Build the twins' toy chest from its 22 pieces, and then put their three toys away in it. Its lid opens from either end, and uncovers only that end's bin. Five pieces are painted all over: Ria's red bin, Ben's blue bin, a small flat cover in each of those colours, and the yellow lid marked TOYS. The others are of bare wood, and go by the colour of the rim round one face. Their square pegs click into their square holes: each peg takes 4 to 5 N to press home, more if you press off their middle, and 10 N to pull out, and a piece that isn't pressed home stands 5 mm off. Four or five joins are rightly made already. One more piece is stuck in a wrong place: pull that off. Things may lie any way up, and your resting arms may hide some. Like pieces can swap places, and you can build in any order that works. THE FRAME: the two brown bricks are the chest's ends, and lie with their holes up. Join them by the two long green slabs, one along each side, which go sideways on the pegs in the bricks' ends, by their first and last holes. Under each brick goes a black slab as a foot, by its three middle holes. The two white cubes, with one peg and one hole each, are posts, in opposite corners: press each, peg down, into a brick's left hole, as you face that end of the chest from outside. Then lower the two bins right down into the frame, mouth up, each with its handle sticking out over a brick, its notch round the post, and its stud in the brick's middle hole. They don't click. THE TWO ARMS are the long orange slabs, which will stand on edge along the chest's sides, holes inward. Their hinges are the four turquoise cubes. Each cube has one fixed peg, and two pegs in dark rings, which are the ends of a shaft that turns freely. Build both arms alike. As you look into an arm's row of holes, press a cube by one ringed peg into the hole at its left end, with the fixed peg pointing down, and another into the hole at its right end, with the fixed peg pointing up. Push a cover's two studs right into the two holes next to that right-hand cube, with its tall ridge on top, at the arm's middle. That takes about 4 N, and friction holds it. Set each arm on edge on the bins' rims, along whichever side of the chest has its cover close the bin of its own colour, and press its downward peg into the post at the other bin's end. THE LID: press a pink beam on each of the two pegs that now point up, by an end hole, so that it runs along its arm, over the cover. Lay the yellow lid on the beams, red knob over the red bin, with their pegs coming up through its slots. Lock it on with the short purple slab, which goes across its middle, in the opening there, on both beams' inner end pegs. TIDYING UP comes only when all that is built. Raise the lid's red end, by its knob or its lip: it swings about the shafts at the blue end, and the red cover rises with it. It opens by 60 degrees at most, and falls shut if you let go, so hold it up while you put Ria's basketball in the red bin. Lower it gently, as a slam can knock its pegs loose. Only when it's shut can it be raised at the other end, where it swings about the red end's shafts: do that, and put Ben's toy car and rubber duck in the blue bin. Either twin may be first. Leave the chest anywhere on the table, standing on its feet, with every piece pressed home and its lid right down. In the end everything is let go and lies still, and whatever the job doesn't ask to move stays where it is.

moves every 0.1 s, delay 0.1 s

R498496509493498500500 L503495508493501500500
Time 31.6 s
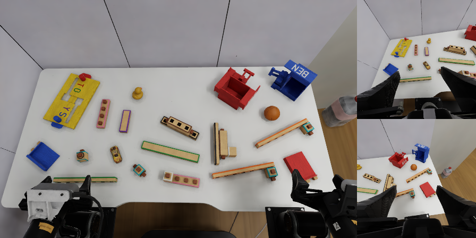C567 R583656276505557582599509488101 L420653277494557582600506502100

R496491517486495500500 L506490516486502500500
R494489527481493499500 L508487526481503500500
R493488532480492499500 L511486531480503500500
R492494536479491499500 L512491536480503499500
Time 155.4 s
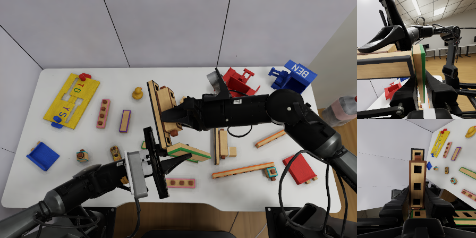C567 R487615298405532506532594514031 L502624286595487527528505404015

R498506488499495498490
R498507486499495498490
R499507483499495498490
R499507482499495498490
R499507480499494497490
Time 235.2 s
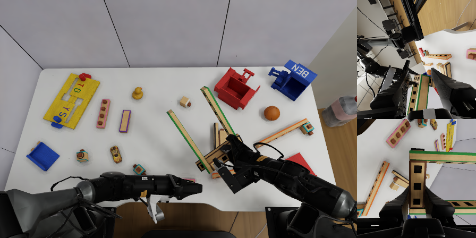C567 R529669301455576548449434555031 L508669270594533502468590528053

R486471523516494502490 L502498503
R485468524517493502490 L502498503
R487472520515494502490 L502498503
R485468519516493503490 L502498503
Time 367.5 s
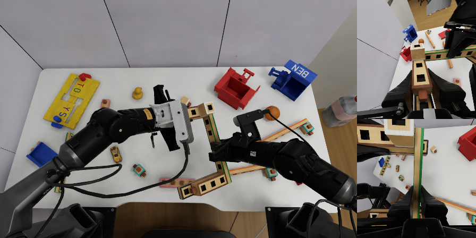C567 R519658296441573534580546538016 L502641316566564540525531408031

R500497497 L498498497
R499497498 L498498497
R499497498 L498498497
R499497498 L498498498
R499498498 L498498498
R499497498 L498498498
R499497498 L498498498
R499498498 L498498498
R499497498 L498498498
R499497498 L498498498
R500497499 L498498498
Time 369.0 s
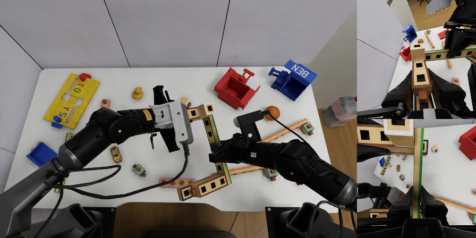C567 R519658296441573534580547538016 L502640315566564539524531408031

R500498499
R500498499 L499499500500500500524
R500498499 L500499500500500500524
R500498499 L500499500500500500519
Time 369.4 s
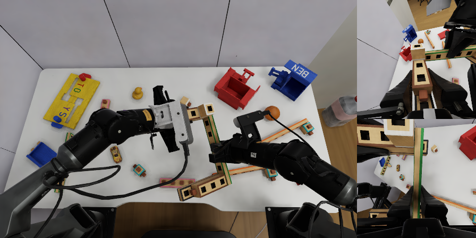C567 R519658295441574533580547537016 L502640315566564540525531408043

R499494502 L500503500
R497491504503500502490 L500505500
R497490505503500502490 L500505501
R497490505503500502490 L500505501
R496490505503499502490 L490495495
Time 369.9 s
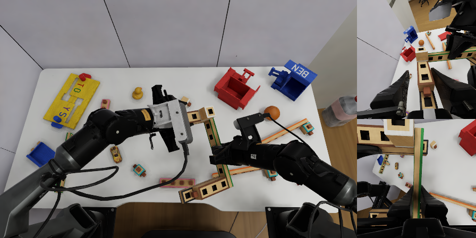C567 R520660294443576531581547536016 L502639315566563540526531408053

R496489505504500503490 L479484488
R496489506504500503490 L478471486508502501487
R496489506504500503490 L481464487516502501487
R496489506504500503490 L488461492521501500493
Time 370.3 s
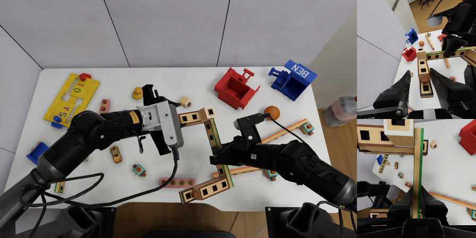C567 R520660294443576531581546536016 L497631311567561543526535410044

R496489506504500503490 L494460493523501499500
R496489506504500503490 L497457495524501497500
R496490505504500503490 L497456494525501496500
R496489506504500503490 L495454493525501494500
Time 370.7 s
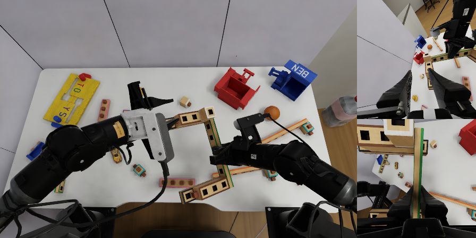C567 R520660294443576531581546536016 L493616308568547556526556421041

R496489506504500503490 L494452492524501493500
R496490505504500503490 L491452490524501492500
R496490505504500503490 L490453488523501492500
R496490506504500503490 L487454486523501492500
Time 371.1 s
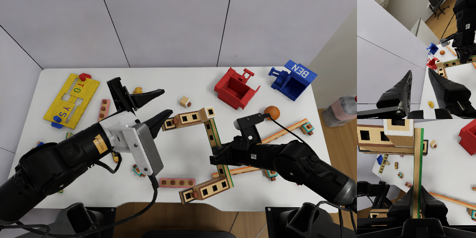C567 R520660294443576531581546536016 L490598304572524565532572439041

R496490506504500503490 L485456486523501493500
R496489506504500503490 L482458484523500493500
R496490505504500503490 L480460483523500493500
R496490505504500503490 L477463482524499493500
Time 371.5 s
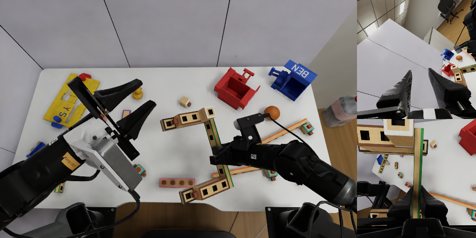C567 R520660294443576531581546536016 L483580299573498569541582459041

R496490506504500503490 L476464481524499494500
R496490506504500503490 L474469479524498495500
R496490505504500503490 L473472479524497497500
R496489505504500503490 L473478479523494499500
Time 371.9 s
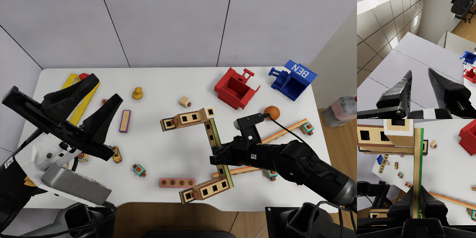C567 R520660294443576531581546536016 L471565291569472566550585483041

R496489506504500503490 L472482480523492500500
R496490506504500503490 L486494489515493502500
R496490505504500503490 L488499491514491504500
R496489505504500503490 L487502491516489506500
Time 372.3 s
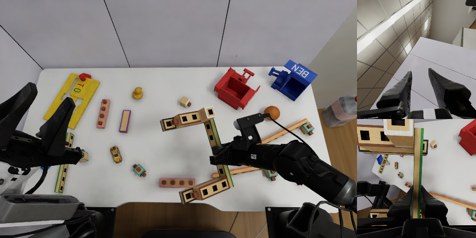C567 R520660294443576531581546536016 L460557284564454562554584506041

R496489506504500503490 L485507493517484509500
R496490506504500503490 L487511496516482511500
R496490505504500503490 L492518504512480514500
R496490505504500503490 L497524511509479516500
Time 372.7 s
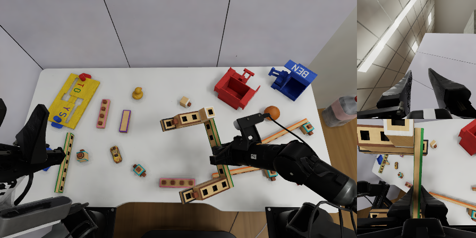C567 R520660294443576531581546536016 L453557280557446562547583529041

R496490506504500503490 L500530520505479517500
R496489506504500503490 L501534526502478517500
R496489506504500503490 L500537532497479516500
R496490505504500503490 L500537533494482514500
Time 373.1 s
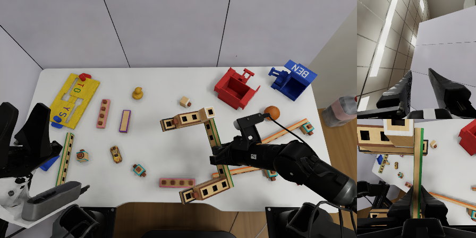C567 R520660294443576531581546536016 L450564285549449571525586544041

R496490506504500503490 L500532529493485512500
R496489506504500503490 L500529528493488509500
R496489505504500503490 L499527526492490507500
R496490505504500503490 L502525524492492506500
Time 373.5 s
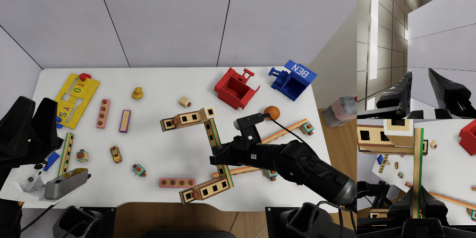C567 R520660294443576531581546536016 L447571291541455579510589545041

R496490506503500503490 L503524523492494505500
R496490506503500503490 L503522522492496505500
R496489505504500503490 L502521521493497504500
R496490505503500503490 L500519520493497503500
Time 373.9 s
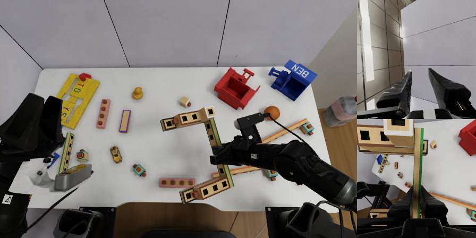C567 R521660294443576531581546536016 L447575294538460583504591542041

R496490505503500503490 L499519520494496503500
R496490505503500503490 L499519520494496503500
R495490504503500503490 L500519519494496503500
R495490504503500503490 L501516516495497502500
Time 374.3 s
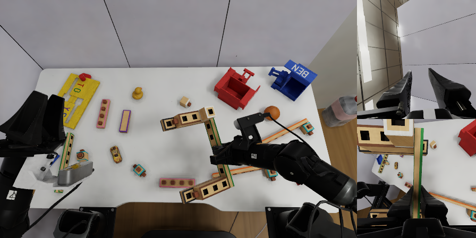C567 R521660294443576531581546537016 L447577296537463585502592540041

R495490504503500503490 L502514514495498502500
R496490505503500503490 L502512513496499501500
R496490505503501503490 L502512513496499501500
R496489505503500503490 L501511513496499500500
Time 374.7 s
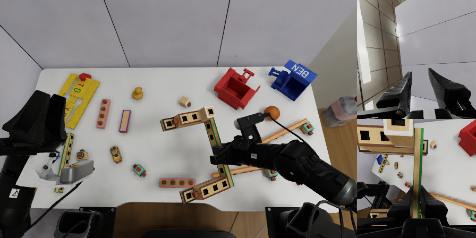C567 R521660294443576531581546537016 L447578297536464586500592539041

R495489505503500503490 L500512513496499501500
R496490505503500503490 L500512513496499501500
R495490504503500503490 L500512513496499501500
R495490504503500503490 L500512513496499501500
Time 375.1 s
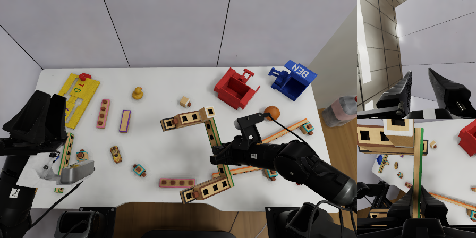C567 R521660294443576531581546537016 L447578297536463586500592539041

R495490504503500503490 L500512513496499501500
R496490505503501503490 L500512513496499501500
R496490505503501503490 L500511513496499501500
R496490505503500503490 L499511513495499501500
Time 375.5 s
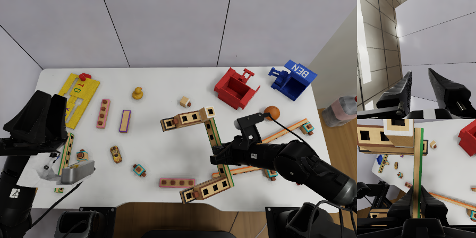C567 R521660294443576531581546536016 L447578297536463586500592539041

R496489505503500503490 L499511513496499501500
R496490505504500503490 L499511513496499500500
R495490504503500503490 L499510513496499501500
R495490504503500503490 L499511513496499501500
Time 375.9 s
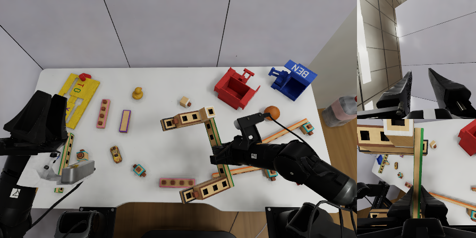C567 R521660294443576531581546536016 L447578297536464586500592539041

R496490505503500503490 L499511513496499501500
R496489505503500503490 L499511513496499501500
R496490505503500503490 L499511513496499501500
R495490504503500503490 L499511512496499501500
R495490504503500503490 L499509510497499501500
R495490504503500503490 L499506506
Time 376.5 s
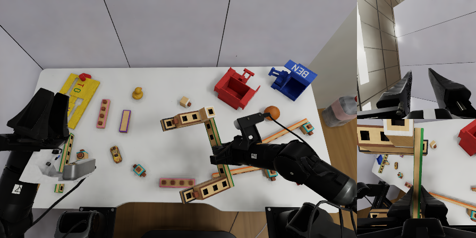C567 R521660294443576531581546536016 L447580299536466587500593537041

R496490505503500503490 L499504505
R496490505503500503490 L499504504
R496490505503500503490 L499503504
R495490504503500503490 L493514513495496501500
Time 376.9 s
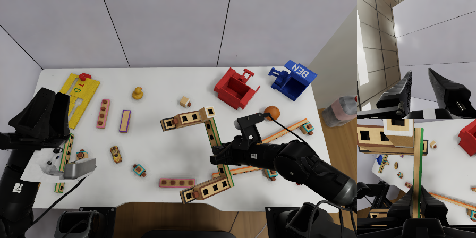C567 R521660294443576531581546537016 L447580299536466587499593537041

R495490504503500503490 L488524523492492501500
R495490504503500503490 L483533531489489502500
R496490505503501503490 L485526525491490502500
R496490505503501503490 L483526524491490501500
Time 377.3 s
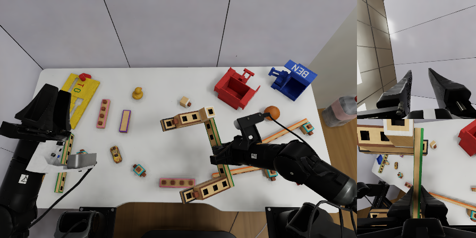C567 R521660294443576531581546537016 L444586305531473591496595530041

R496490505503500503490 L481527524490490500500
R496489505503500503490 L478533527489489500500
R496489505503500503490 L482525521491491500500
R495490504503500503490 L481526519491492499500
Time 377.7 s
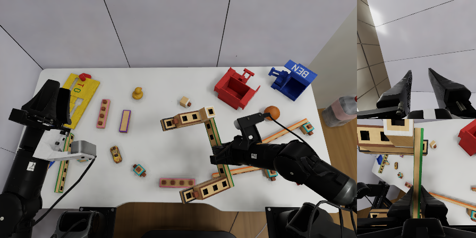C567 R521660294443576531581546536016 L438594312522482596494598519041

R495490504503500503490 L477528520490491498500
R495490504503500503490 L475534522489490498500
R496490505503500503490 L484526516491494498500
R496490505503500503490 L482527514491493497500
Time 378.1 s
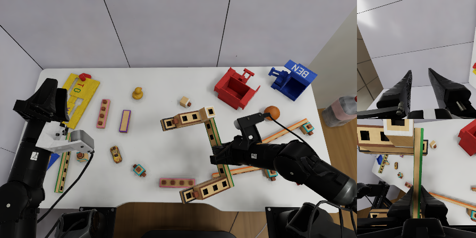C567 R521660294443576531581546536016 L431603318512492599494599509041

R496490505503500503490 L476529514490492496500
R496491504503500503490 L472535516488491496500
R496491504503500503490 L481527512491494497500
R496491504503500503490 L482528510491495497500
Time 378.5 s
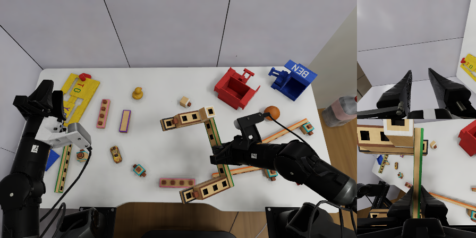C567 R520660294443576531581546536016 L423611322502502600498600498041

R496491504503500503490 L479531510490494496500
R496491504503500503490 L473537511489492495500
R496491504503500503490 L481528508492494495500
R496492504503500502490 L481528505492494495500
